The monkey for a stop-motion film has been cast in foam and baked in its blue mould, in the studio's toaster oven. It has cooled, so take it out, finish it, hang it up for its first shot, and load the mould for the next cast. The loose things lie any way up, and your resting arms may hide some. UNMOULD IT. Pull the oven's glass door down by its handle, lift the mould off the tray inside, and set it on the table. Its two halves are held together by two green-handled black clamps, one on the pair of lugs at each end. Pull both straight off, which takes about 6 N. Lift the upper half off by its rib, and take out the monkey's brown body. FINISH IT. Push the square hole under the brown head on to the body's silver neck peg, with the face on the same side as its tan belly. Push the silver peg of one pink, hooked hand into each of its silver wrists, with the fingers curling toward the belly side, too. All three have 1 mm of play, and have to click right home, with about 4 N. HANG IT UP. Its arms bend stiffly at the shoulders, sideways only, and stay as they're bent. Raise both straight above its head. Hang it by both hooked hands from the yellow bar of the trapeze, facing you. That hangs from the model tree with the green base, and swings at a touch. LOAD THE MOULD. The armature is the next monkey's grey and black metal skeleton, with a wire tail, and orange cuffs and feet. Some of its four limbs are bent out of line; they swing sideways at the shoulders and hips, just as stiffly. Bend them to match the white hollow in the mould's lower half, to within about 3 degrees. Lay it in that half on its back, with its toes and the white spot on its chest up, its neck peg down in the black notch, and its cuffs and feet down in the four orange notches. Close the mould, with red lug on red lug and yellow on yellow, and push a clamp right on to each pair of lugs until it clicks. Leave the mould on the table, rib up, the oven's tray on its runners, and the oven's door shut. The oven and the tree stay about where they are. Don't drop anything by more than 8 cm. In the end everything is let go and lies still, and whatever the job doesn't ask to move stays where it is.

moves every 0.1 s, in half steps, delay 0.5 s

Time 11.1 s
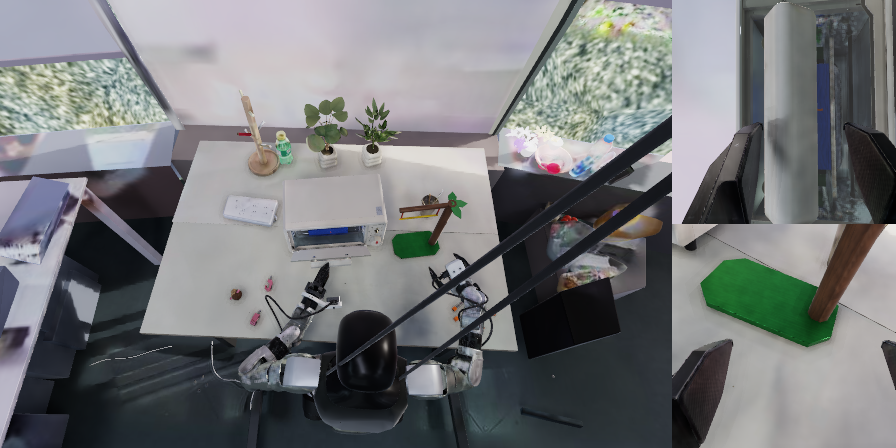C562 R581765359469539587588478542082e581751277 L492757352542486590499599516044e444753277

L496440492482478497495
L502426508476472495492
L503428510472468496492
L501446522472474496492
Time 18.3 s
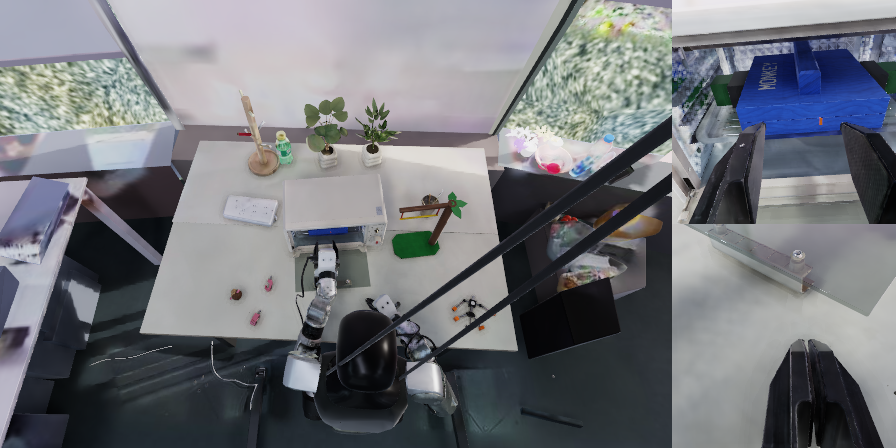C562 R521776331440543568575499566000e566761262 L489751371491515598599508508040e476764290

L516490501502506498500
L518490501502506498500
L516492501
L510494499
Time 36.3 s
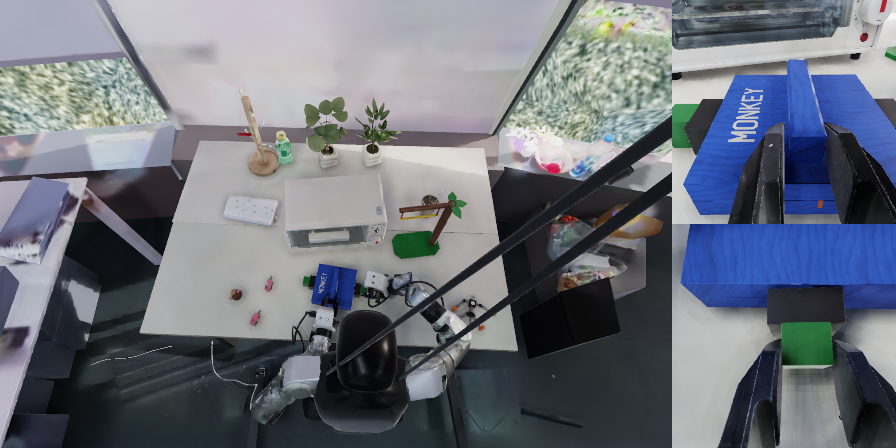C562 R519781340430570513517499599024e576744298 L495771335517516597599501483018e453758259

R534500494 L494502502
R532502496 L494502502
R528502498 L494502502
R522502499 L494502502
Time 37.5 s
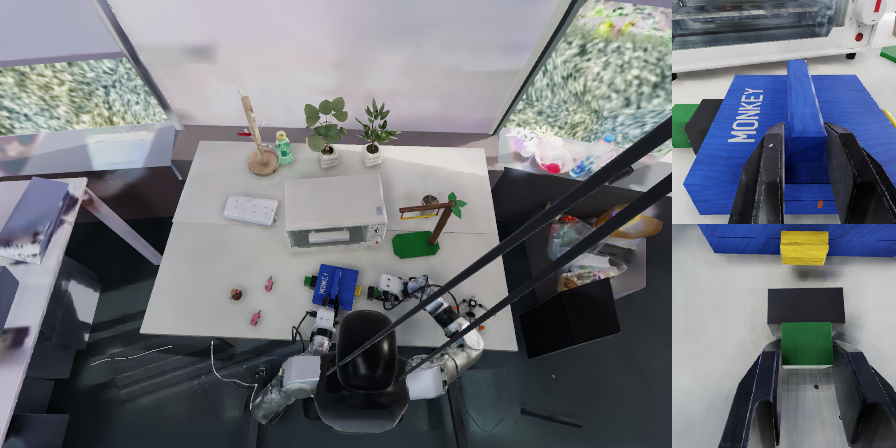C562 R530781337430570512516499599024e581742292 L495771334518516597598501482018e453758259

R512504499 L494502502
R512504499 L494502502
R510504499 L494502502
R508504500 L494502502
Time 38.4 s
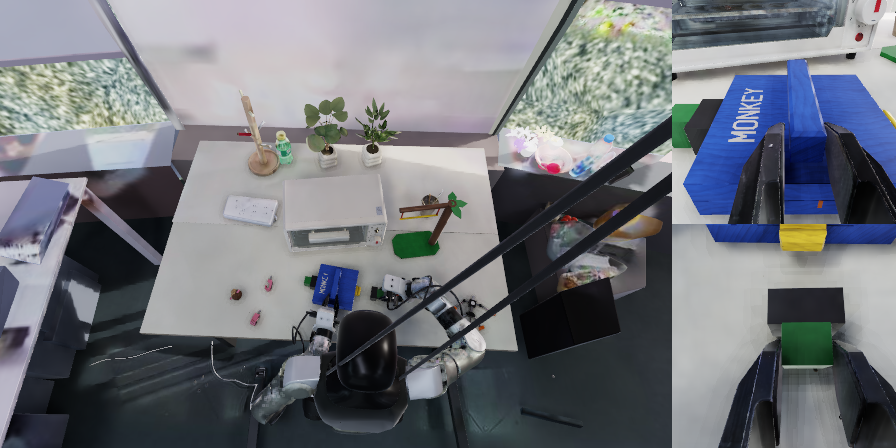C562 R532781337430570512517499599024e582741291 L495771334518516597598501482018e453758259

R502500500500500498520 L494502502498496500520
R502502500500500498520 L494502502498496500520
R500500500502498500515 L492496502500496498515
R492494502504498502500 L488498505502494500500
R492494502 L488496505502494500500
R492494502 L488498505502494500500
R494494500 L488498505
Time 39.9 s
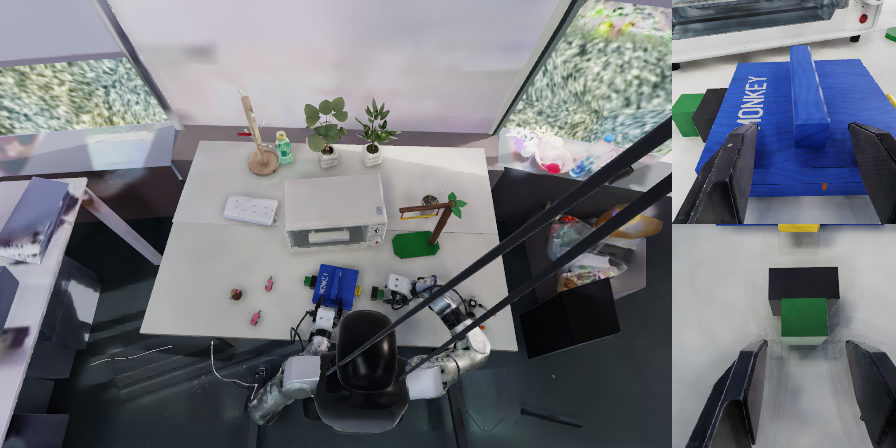C562 R536779337432573512518500598042e584739291 L495770333518524596598505481049e451756259

R474500500493504486500 L507470522491522511500
R498506498496504492500 L508468526487526515500
R504502502 L508466530485528517500e473458590
L506472526483528517500e477448588
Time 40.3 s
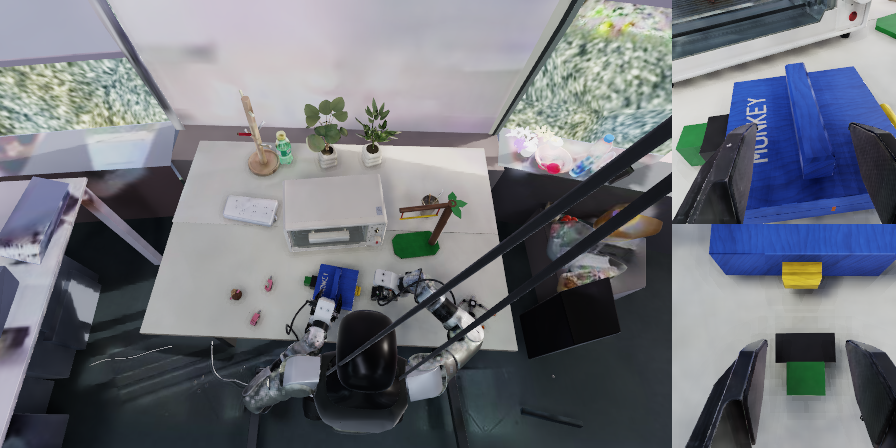C562 R526773338438578511518501598042e580737298 L494767336524533591595511471049e447755266

R498496502 L504476526481528517500
R498496502 L506474528481528515500
L506474530481526517500
L506474530481526517500
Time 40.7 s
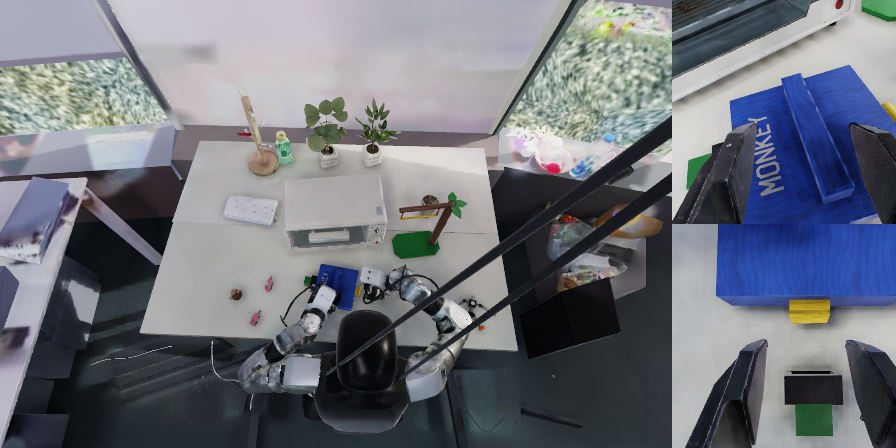C562 R521773338444582508519503598042e574736305 L495764340533544583588518456049e444752277

L506478530479528519500
L502478530481526519500
L500476534483526519500
L498474536485524519500
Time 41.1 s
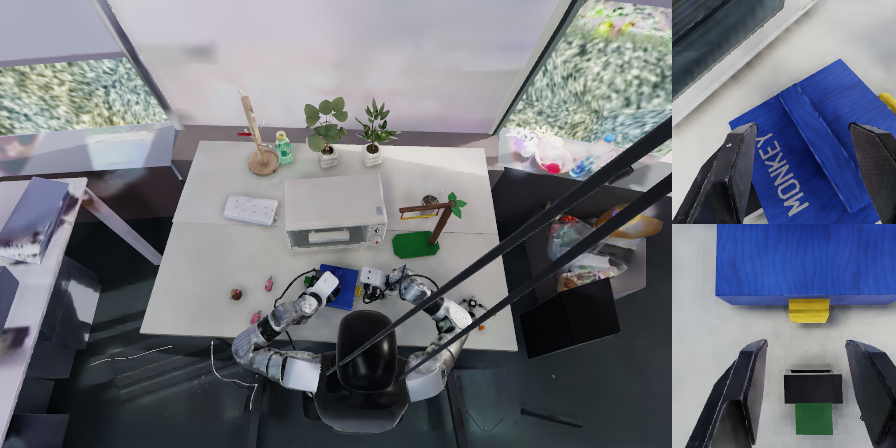C562 R521773338444583508519503598042e574736305 L496762344540560570575523438049e441742292

L496476536487526519500
L492480533487528519500
L482484527489532517500
L475488522491534515500
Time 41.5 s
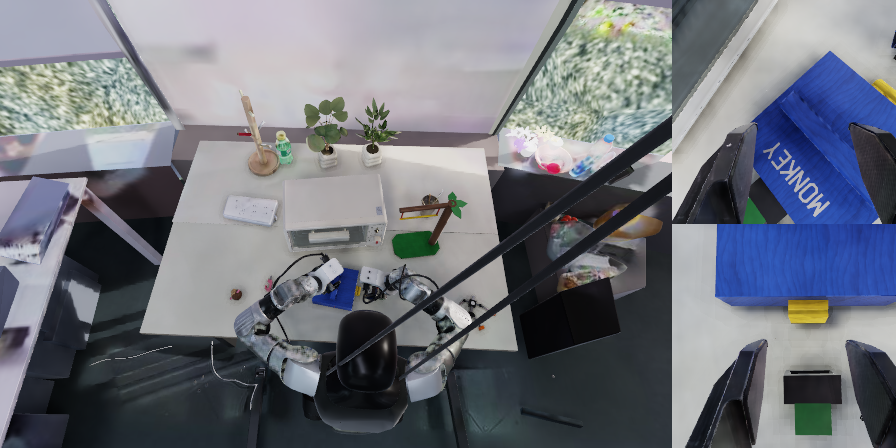C562 R521772338444583509519503598042e574736305 L497760348542575551559521422049e444732303

L467496512495538512500
L462496508497542512500
L458496506499544510500
L458494506499546510500
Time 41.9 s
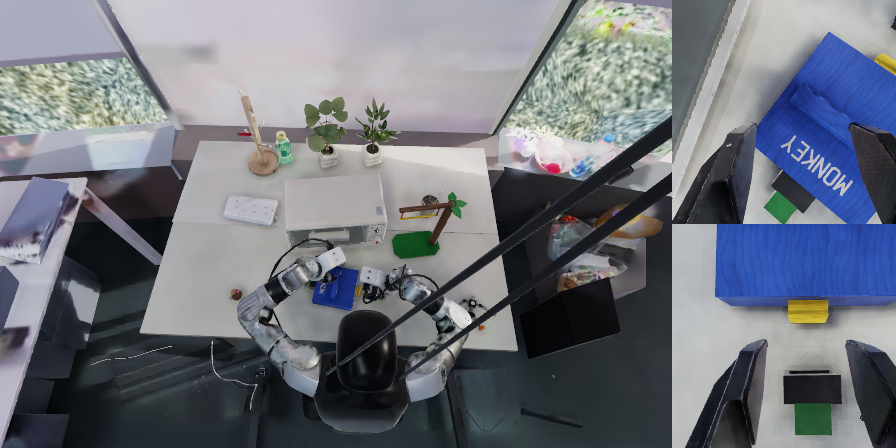C562 R521772338444583509519503598042e574736305 L495759351538587533542516411049e446722309

L460492506499542510500
L466492506500538508500
L473488510502532506500
L487482513506522502500
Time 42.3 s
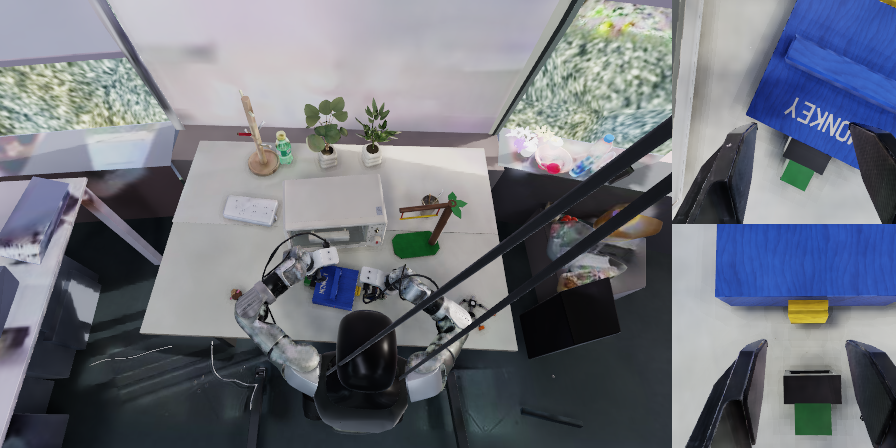C562 R521772338444583509519503598042e574736305 L487763350534593515521508403049e446717309

L491482513506518502500
L495484510506518500500
L493484510506518500500
L495484512506518500500
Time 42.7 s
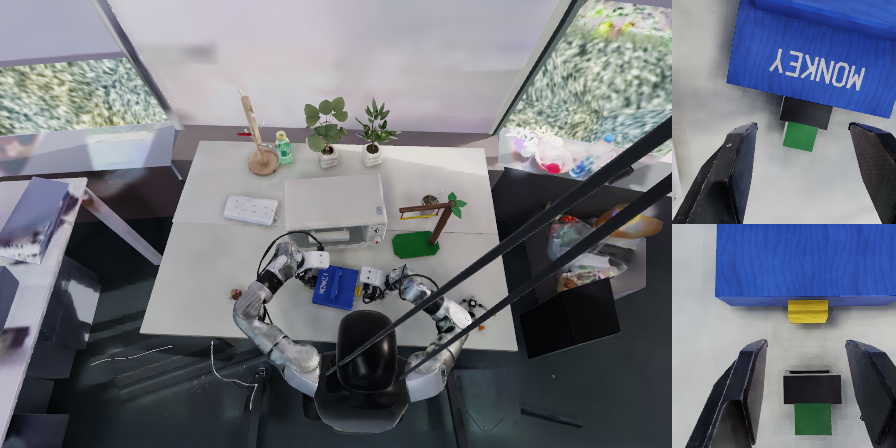C562 R521772338444583509519503598042e574736305 L479766348529596501500501400049e445717308

L495482512506518500500
L495484512506518500500
L497484512506516500500e506482506
L503482514508512500500e506482506
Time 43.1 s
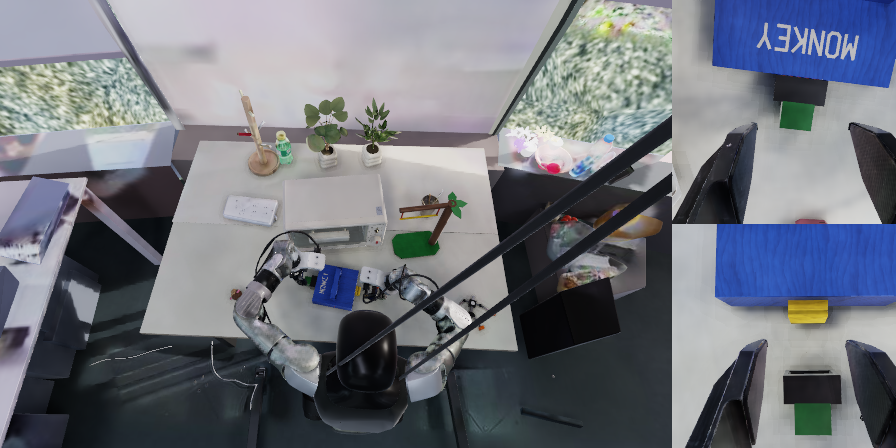C562 R521772338444583509519503598042e574736305 L475768347526596496492498400049e445718308

L509480512508508496500
L511478513508506494500
L513476515510506493500
L511476515510504493500
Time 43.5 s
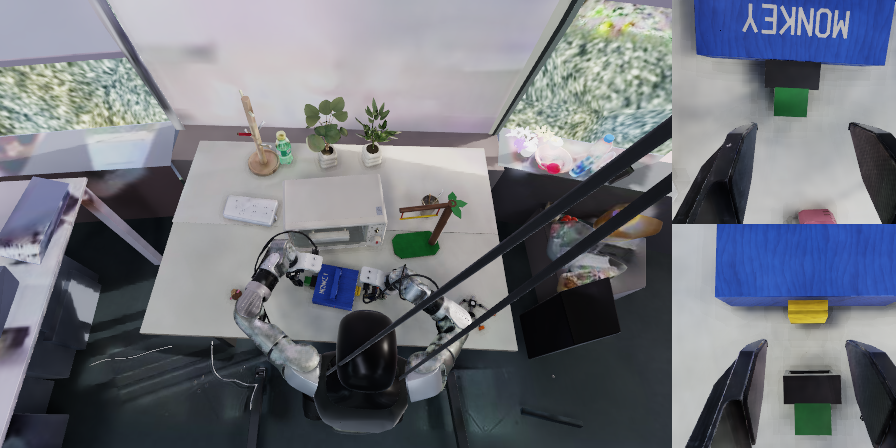C562 R521772338444583509519503598042e574736305 L472769346524597492485496401049e446718309

L513476515510504493500
L511478513508504496500
L509484510506502498500
L504492506
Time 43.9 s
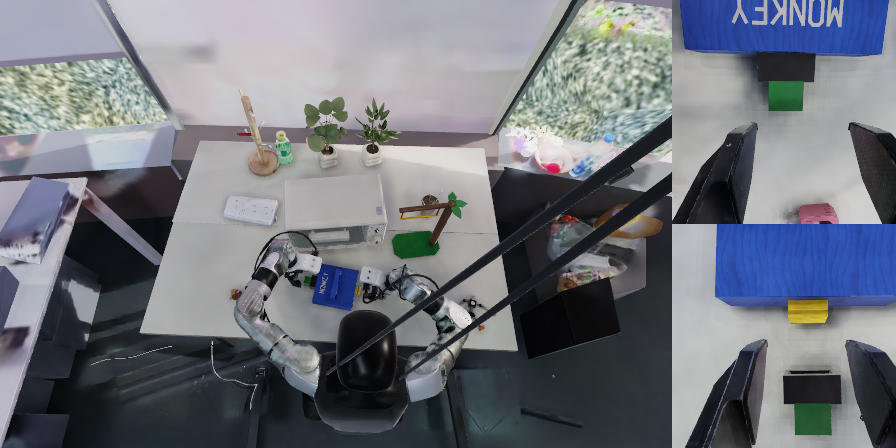C562 R521772338444583509519503598042e574736305 L472769346522597491482495402049e446717309

L502496504
hold
hold
hold
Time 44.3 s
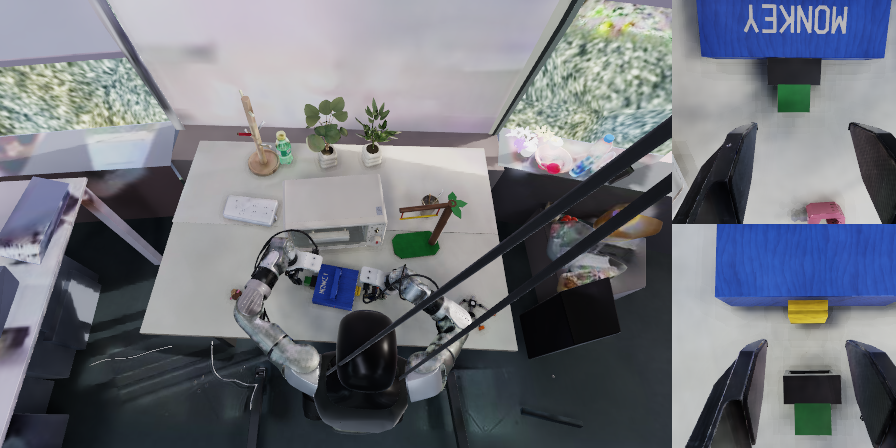C562 R521772338444583509519503598042e574736305 L472767347524597493481497402049e446716309

hold
R486524507 L504526498
R473548512502500502500 L506550498
R473552510 L508568496
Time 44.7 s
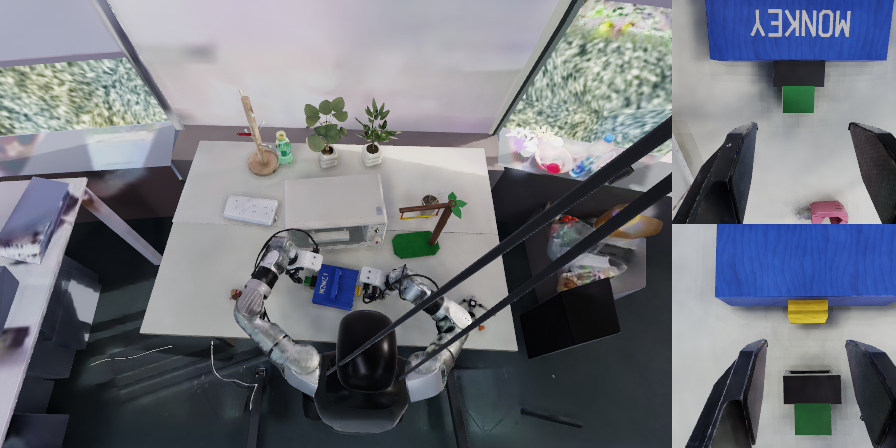C562 R521772338444583509519503598042e574736305 L473766348524597494481499402049e446716309

R486544507 L506570496
R492528504 L502554496502500504500
R494522500 L500540496
R498516498500498498460 L498526496
R500510496500498498460 L498522494
R502508496500500498474 L496514494498500502460
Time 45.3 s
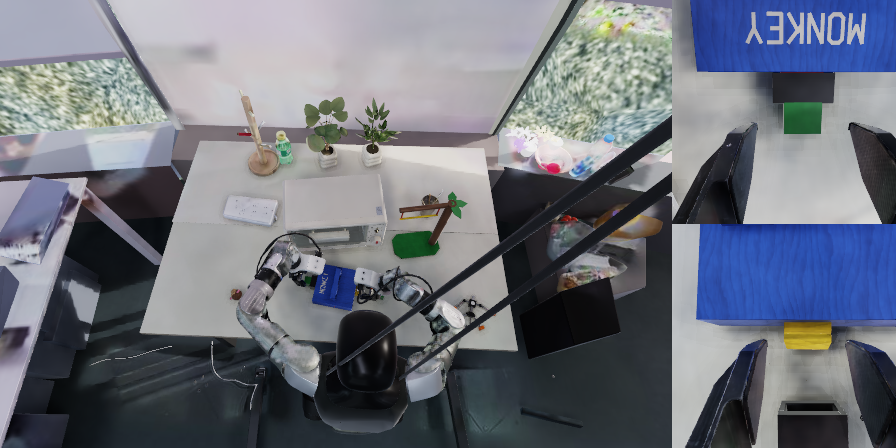C562 R516778339443581509519503598042e571739305 L475774347525597494480499402049e447719310

R502508496500500498474 L496510494498500502460
R502508496500500498474 L496508496498500502465
R502508496 L498506494498500500478
R502508496 L498506494498502502478
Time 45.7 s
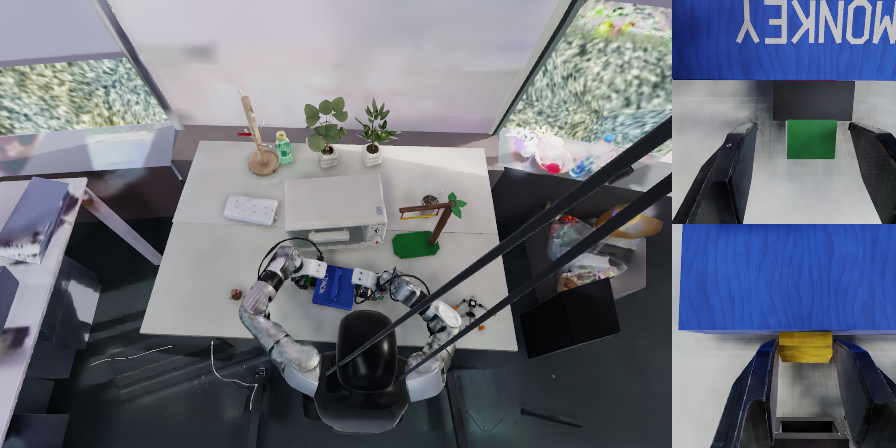C562 R515781340443581509519502598028e569740306 L476780348525597496481501402049e448722311

R502506496 L498506494498502502478
R502506496 L496506496
R502506496 L498506496
R502506496 L498506496
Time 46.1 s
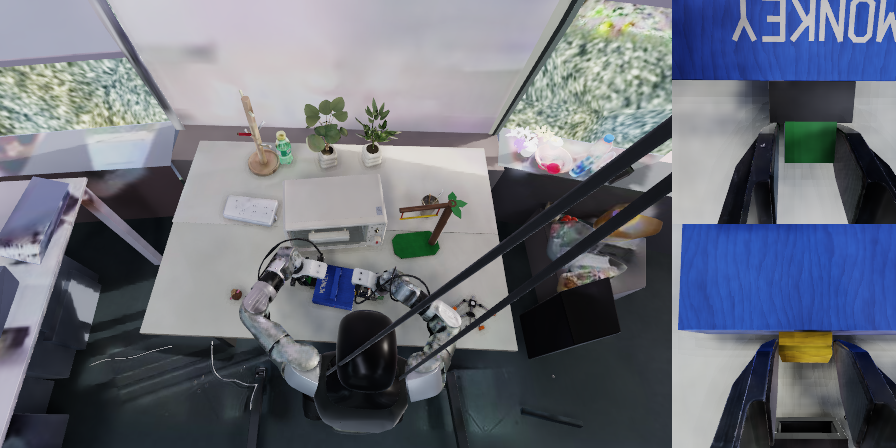C562 R515781340443582510519502598028e569740306 L476781348524597496481501402024e448722311

R500506496 L500504496
R502506496 L490504499
R502506496 L482504501
R500506496 L476502501
R502506496 L470502502
R502506496 L464502504498494502490
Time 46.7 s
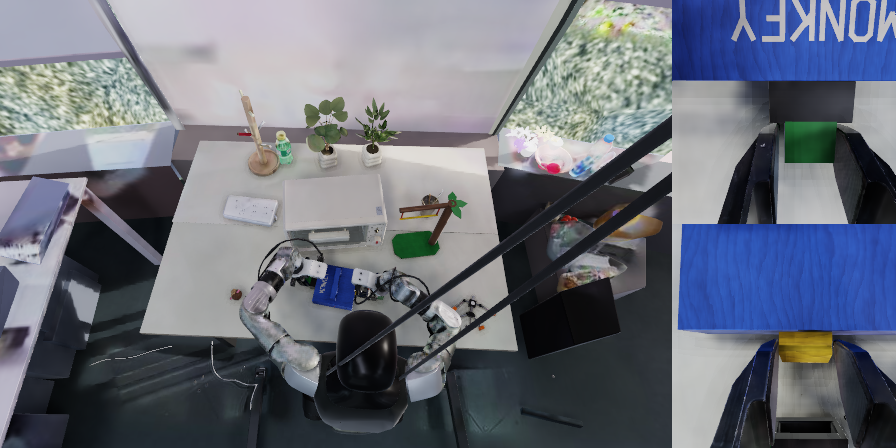C562 R515781340443582510519501598028e569741306 L476781348524597496481501402024e448723311

R502506496 L460502506498494504490
R502506496 L462504506500494504490
R502506496 L470502504
R502506496 L474502504
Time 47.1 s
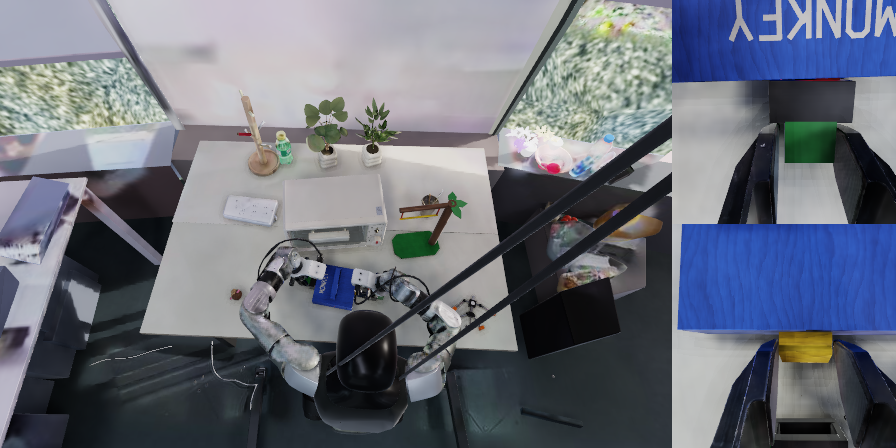C562 R515781340443581510519501598028e569741306 L475781348526597496478501403024e448723311

R502506496 L472502504
R502506496 L472502504
R504506496 L474504502
R504506496 L480504501
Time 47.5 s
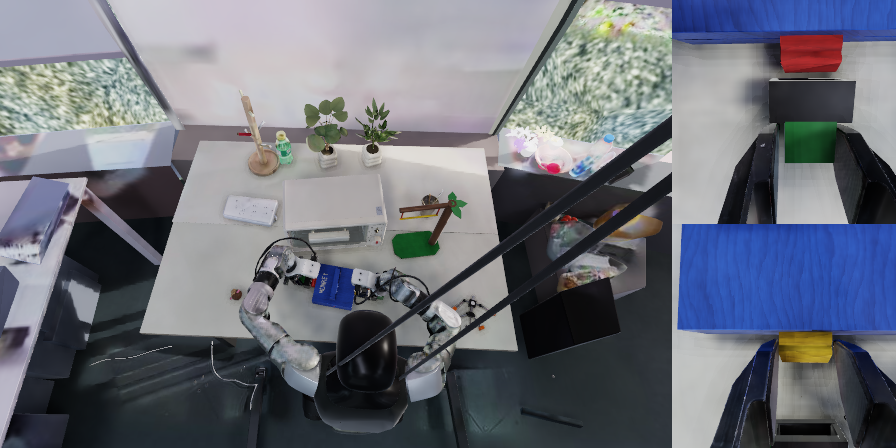C562 R515781340443581510519501598028e569741306 L471781349525597495479501402024e448723310

R502504496 L486504499
R502506496 L490504499
R502506496 L492504498
R502506496 L492504498
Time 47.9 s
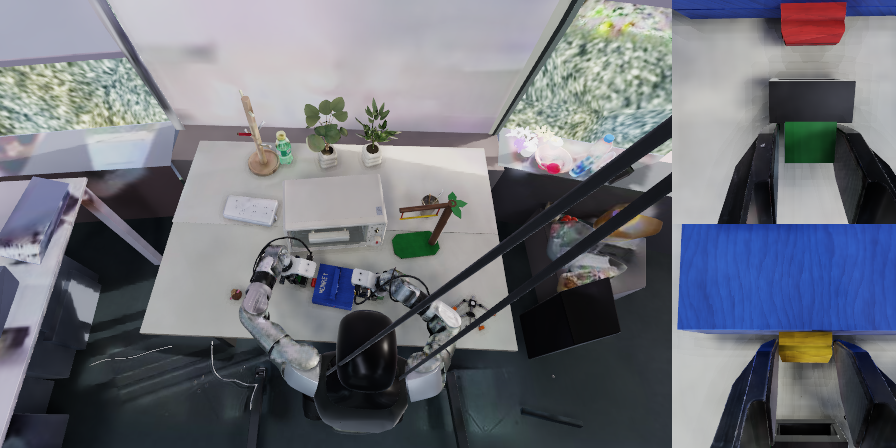C562 R515781340443581510519501598028e569741306 L467781349525597496479501402024e448724310

R504506496 L492504498
R502506496 L492504498
R502504496 L494504498
R502506496 L496504498
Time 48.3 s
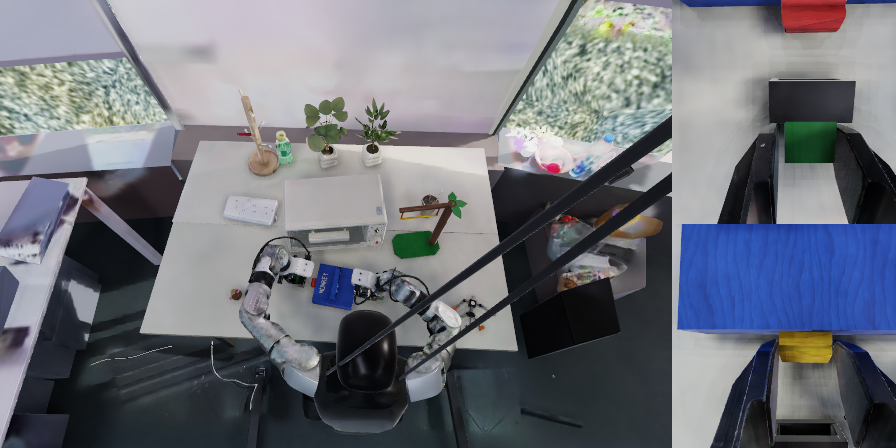C562 R515781340443581510519501598028e569741306 L466781350525597496479502402024e448724310

R502506496 L496502498
R502506496 L496504496
R502506496 L496504496
R502506496 L496504498
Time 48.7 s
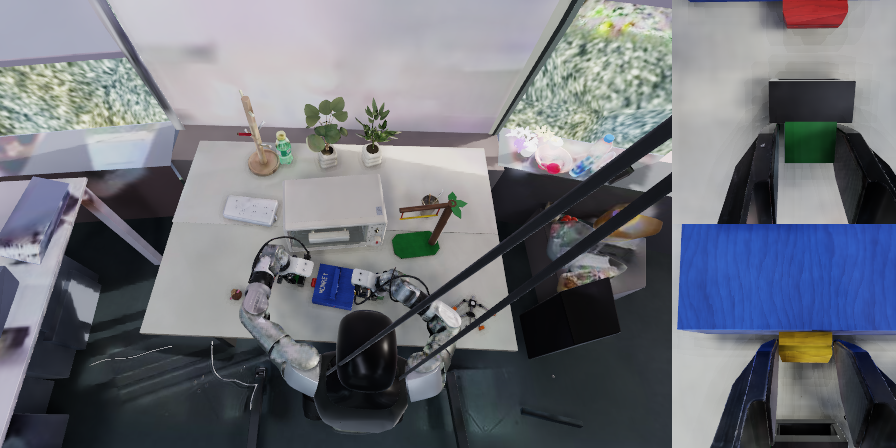C562 R515781340443581510519501598028e569741306 L466781350525597496480502402024e448724310

R502506496 L496504496
R504506496 L496502496
R502506496 L496502496
R502504496 L496504496
R504506496496500498514 L496504498498500500520
R502506496496500498514 L496502498498500500520
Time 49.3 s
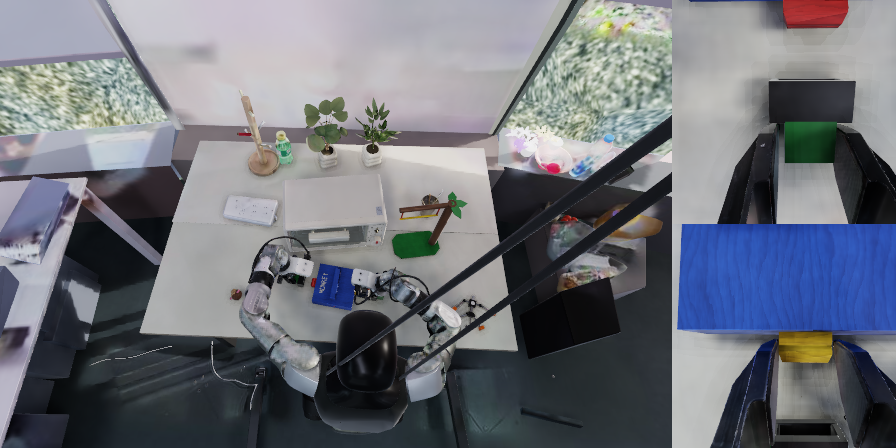C562 R515781340443581510519501598028e569741306 L466781350525597496480502402024e448724310

R502504496496500498510 L498500498498500500515
R496490504 L504496506
R498490506 L504496506
R498492506 L504496506
R498492506 L504496504
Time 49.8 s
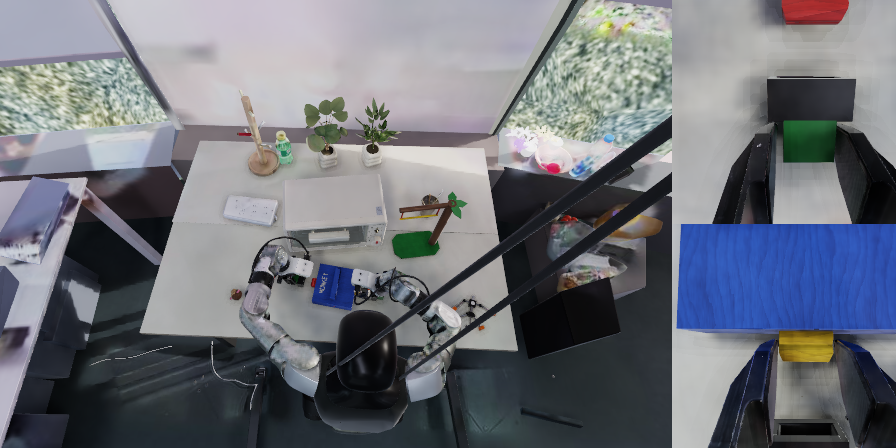C562 R515781340443582510519501598029e569741306 L465782350524597496480501402027e448724310

R512476501 L498468504504498498500
R526458496 L490438505
R542448492 L496430492508484492500
R545450487 L505438484511472485500
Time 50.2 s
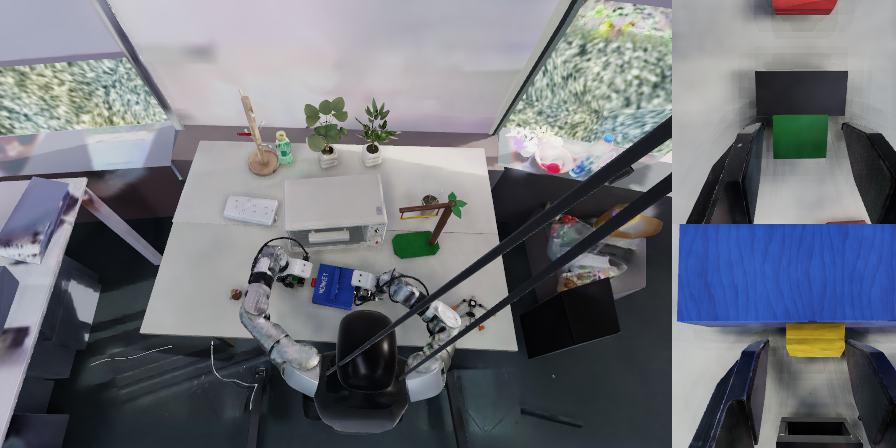C562 R515782339444583508519503598040e569741305 L464782349523597494480499402041e447724310

R557458489 L513452475513464481500
R564464490 L521460475513466481500
R546478493 L519472483509476485500
R546480491 L519472487511476485500
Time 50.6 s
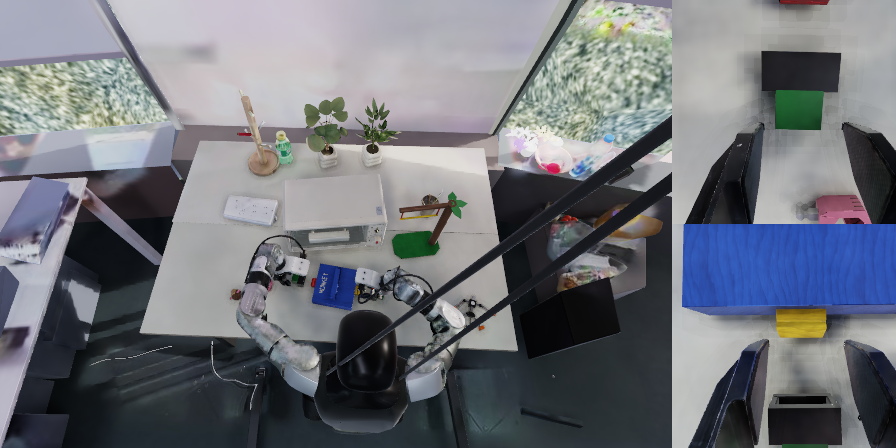C562 R519778340445583510520501598040e572738305 L462777349523597497484501401042e445721308

R556478491 L519472487513472485500
R550482493 L515476487509478487500
R520490497 L525480488509476485500
L527480490513470483500
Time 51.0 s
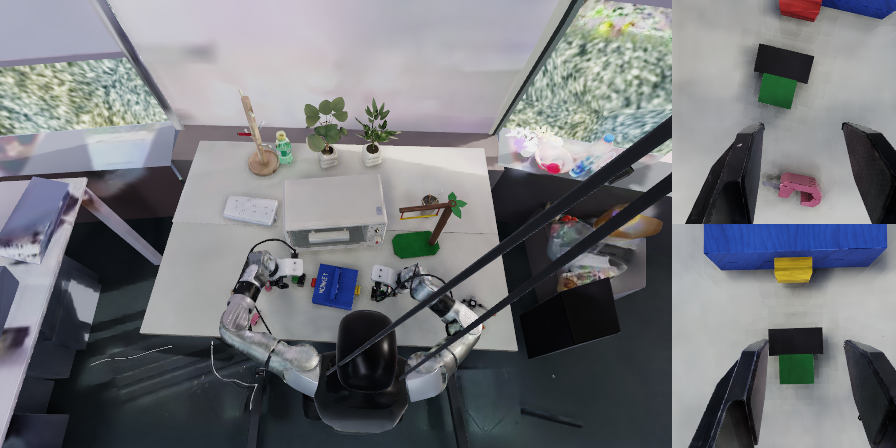C562 R529771339445583510520501598040e579733301 L461770345529595508503507400042e439715300

R504502500 L535482490513462481500
R504504500 L548488491513462479500
R504504500 L550492493513462479500
L550494493511462479500
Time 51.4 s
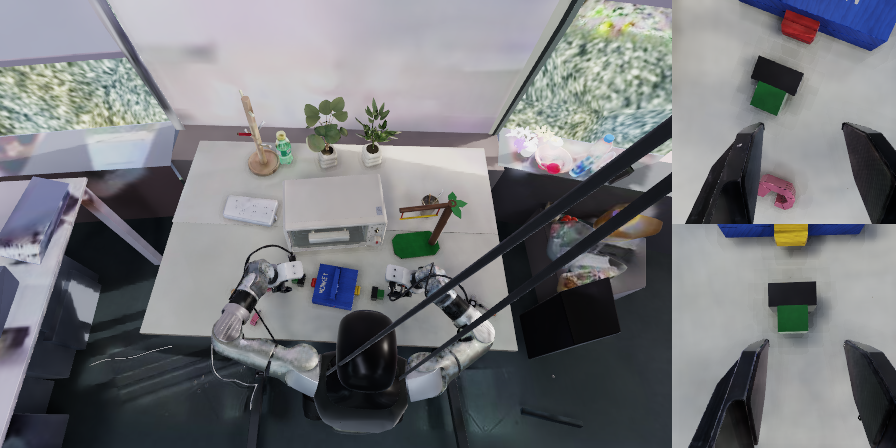C562 R538767338445583510519501598040e585729296 L463766342533592519521513403042e436711292

L548494493511462479500
L548494493511462479500
L548494493513462479500
L548494495513460479500
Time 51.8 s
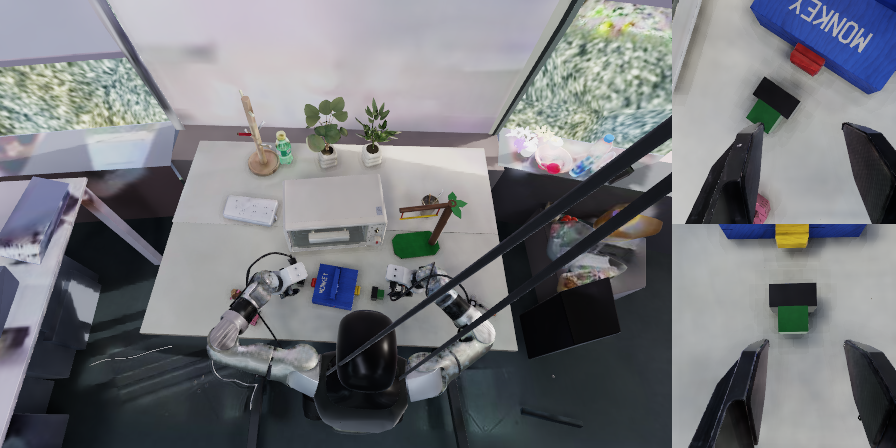C562 R538767338444582509518501598040e585729296 L469764341536587535543517412042e435709288

L550496491511460477500
L550496491511462477500
L548496491513462479500
L546496493513460479500
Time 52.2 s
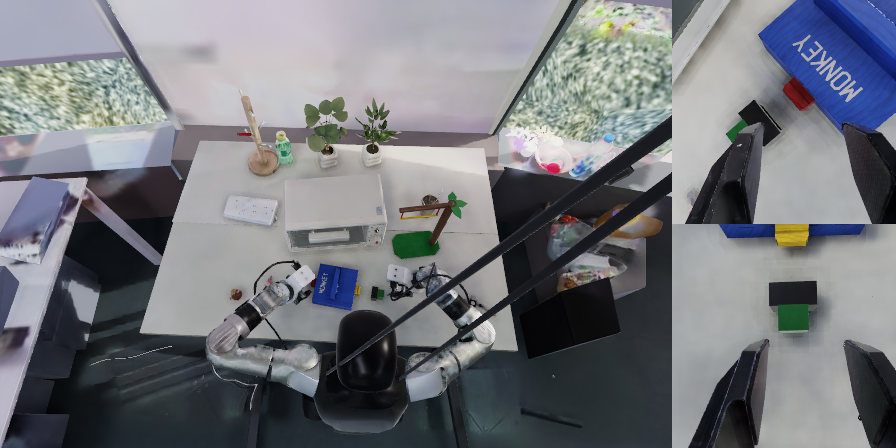C562 R539767338444582509519502598040e585729296 L476764340534580550565518426042e435709287

L542494494511462479500
L534494494509468481500
L526494494509474485500
L516494497506484492500e507538512
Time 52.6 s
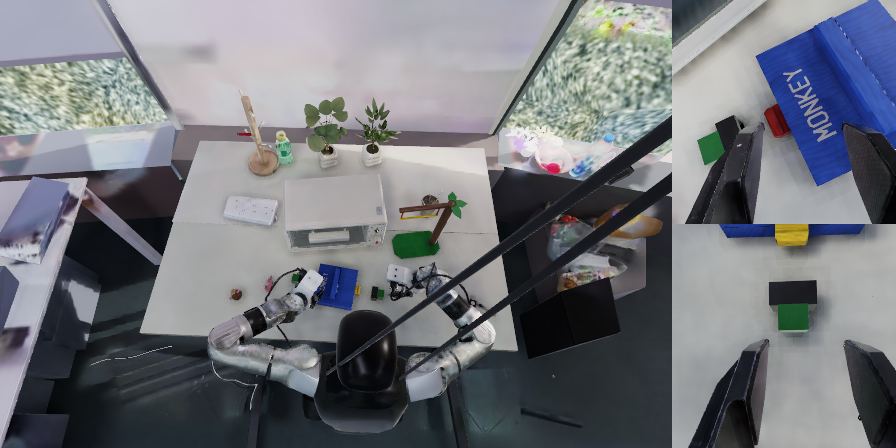C562 R539767338444582509519502598040e585729296 L483764340530573562581515443042e435710288

L514492499508488494500e506534508
L514488501510488493500
L522486499509488489500
L520488499509486489500
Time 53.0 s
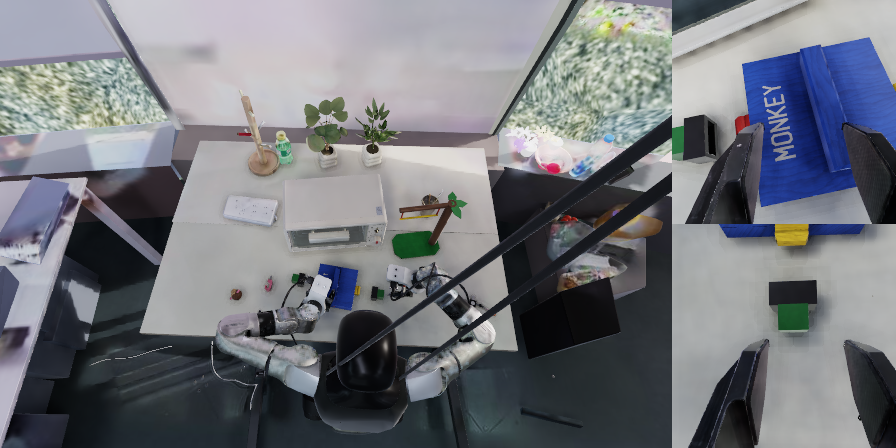C562 R539767338444582509519502598040e585729296 L491764339521565573593508465042e436719295

L518492497507486490500
L512494497506490494500
L506494500504494496500
L504494500
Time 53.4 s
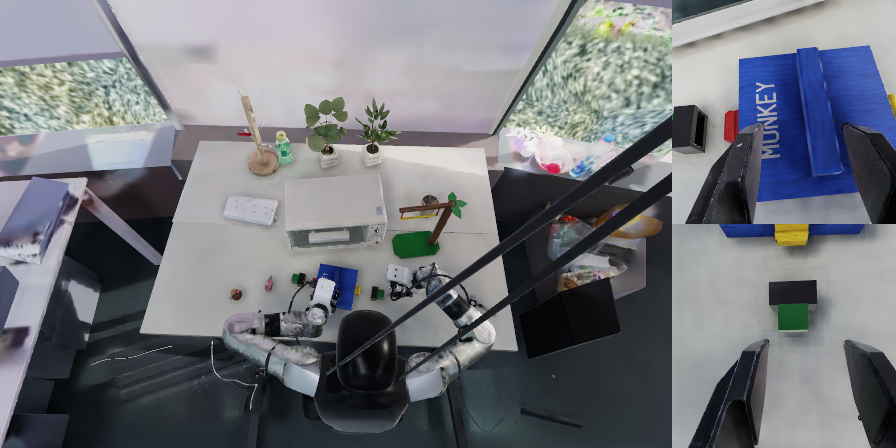C562 R539767338444582509519502598040e585729296 L493764338516563576597506475042e438726298

L504494498
L506494498
L506494498
L504496498
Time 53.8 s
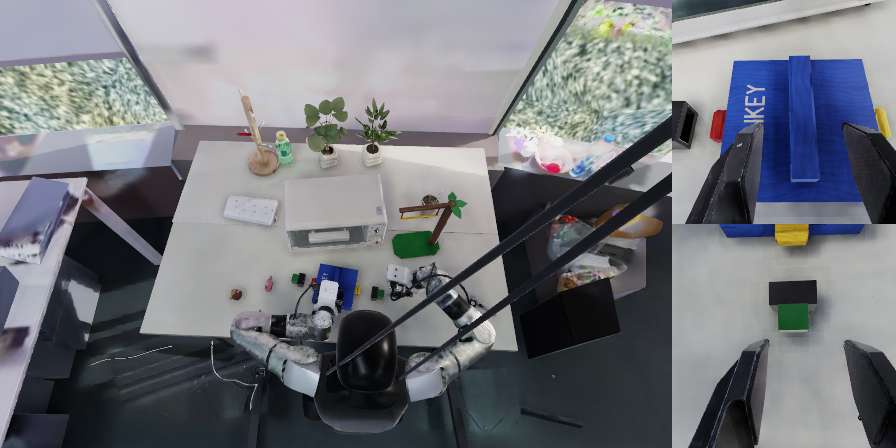C562 R539767338444582509519502598040e585729296 L495764338513560579598503482042e441732300

L504498498
hold
hold
hold
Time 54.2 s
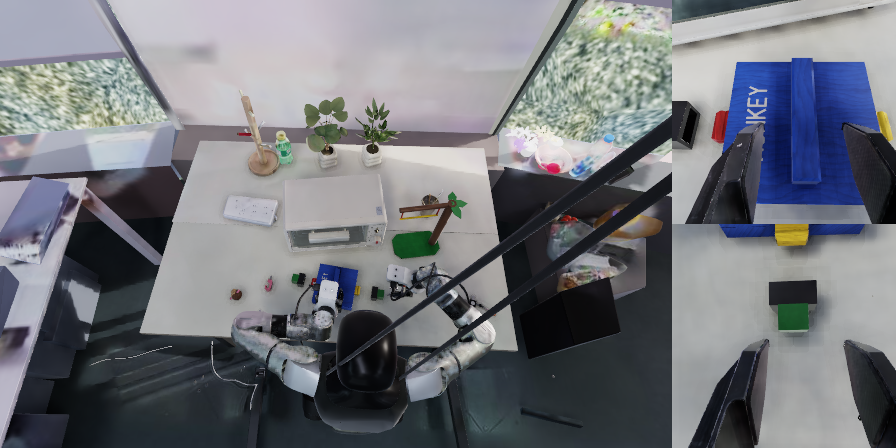C562 R539767338444582509519502598040e585729296 L495764338512559580599502483042e441732301

L505524516
L508550532
L504542530
L500530528
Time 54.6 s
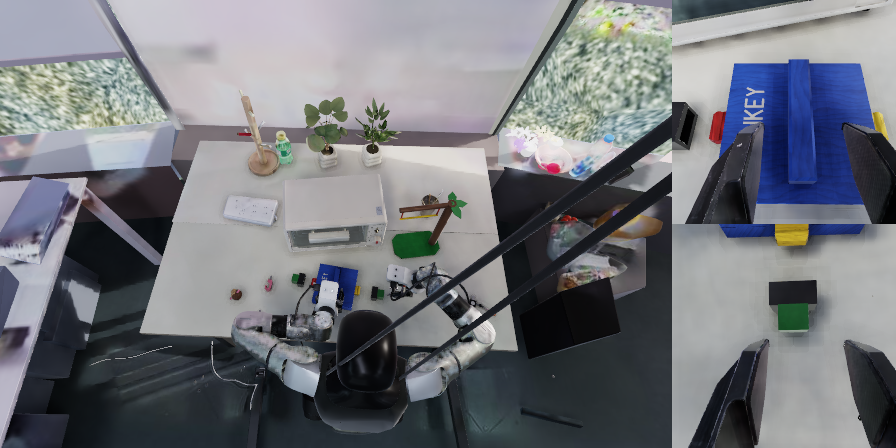C562 R539767338444582509519502598040e585729296 L496763338513559580598502483042e442733301

L502524528
L504522526
L501516520
L501506512502500502460
L500502508502500500460
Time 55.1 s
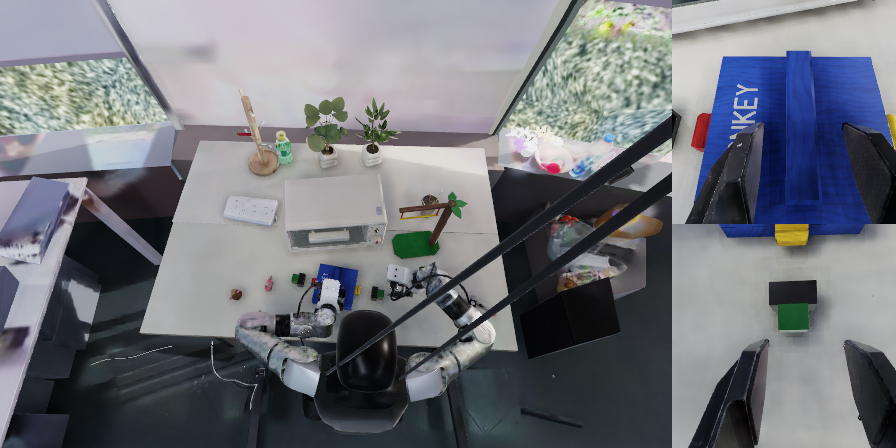C562 R539767338444582509519502598040e585729296 L497769342513559579598501483042e443736301

L500498504502500500474
L500498504500500500484
L500498504500500500484
L500498502500500500484
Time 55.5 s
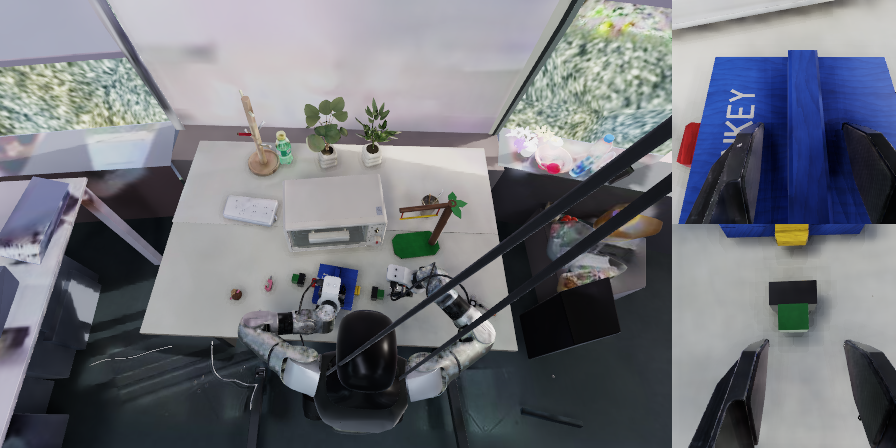C562 R539767338444582509519502598040e585729296 L497773345513559579599502483034e445737302

L500498502
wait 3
L498486502
L498472502
L490442501504500498490
L482420501508498496490
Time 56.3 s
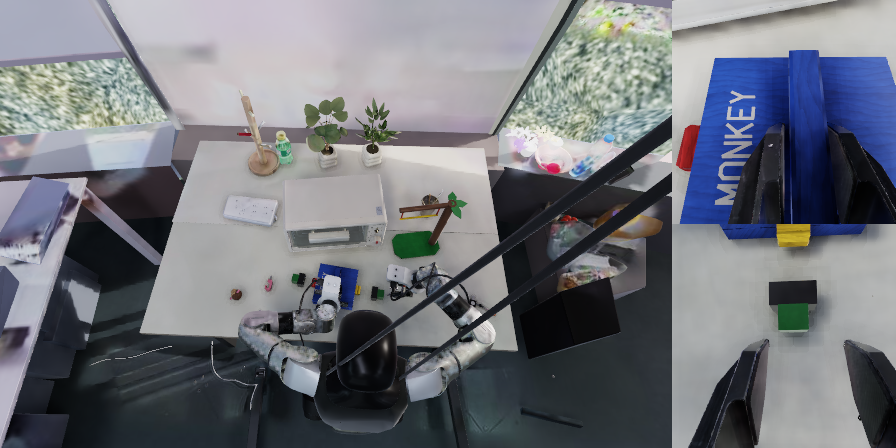C562 R539767338444582509519502598040e585729296 L497773345513559580598502483018e445737302

L458430502515494491490
L444450501521492485490
L434462504525490482490
L438452508531494482490
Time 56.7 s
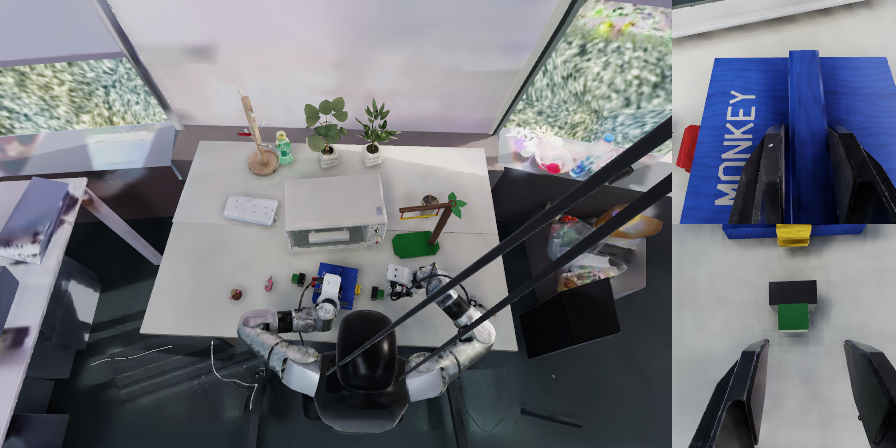C562 R539767338444582509519502598040e585729296 L497770346513559579598502482018e444735302

L436450510531494482490
L436452510531492482490
L436452510533492482490
L430454510533492482490
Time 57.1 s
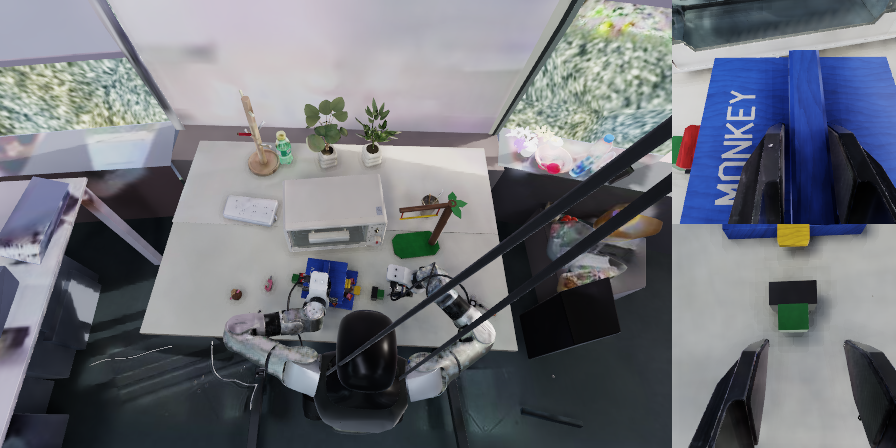C562 R539767338444582509519502598040e585729296 L487761346510553584599500488018e438727296

L426458508529492484490
L426460506529492484490
L422460505529490484490
L418464505527488486490
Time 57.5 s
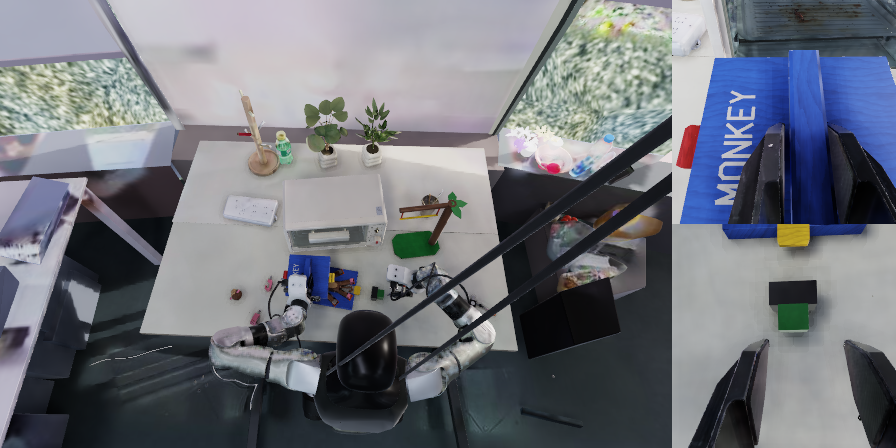C562 R539767338444582509519502598040e585729296 L475755347510539592599493493018e433718286

L414468507523486489490
L410472509521486489490
L407476512519486491490
L415500525504488498490
